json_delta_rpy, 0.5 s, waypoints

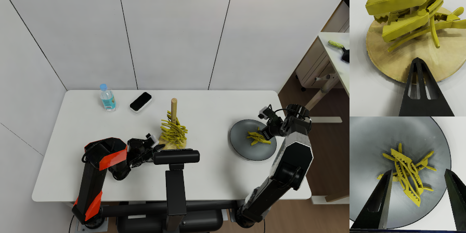R 328 -424 110, 53 18 -83, 57 -80 19, 54. L 285 37 15, 54 -76 -37, -82 -57 -2, 0. Camera -151 5 953, 54 -2 -84, -1 -100 2

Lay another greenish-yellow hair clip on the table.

{"right": {"position": {"x": 16.2, "y": 23.0, "z": -39.9}, "rotation": {"roll": -7.3, "pitch": 17.0, "yaw": 43.5}, "grip": 0.28}, "left": {"position": {"x": -5.7, "y": 5.9, "z": -19.2}, "rotation": {"roll": 2.5, "pitch": 3.4, "yaw": 0.1}}}
